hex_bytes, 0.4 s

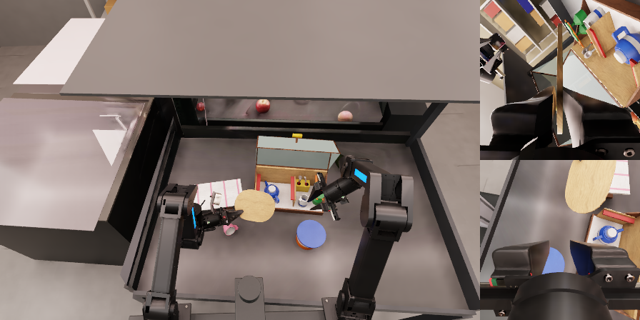R 231 903 432, -55 83 -4, -18 -7 98, 29. L -24 999 451, 93 12 35, -31 77 56, 6. Camera 1219, -2 82 57, 100 2 0

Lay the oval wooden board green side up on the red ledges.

8EF8868BAA8C820A1DAA38F76769E9924971B1AFFF
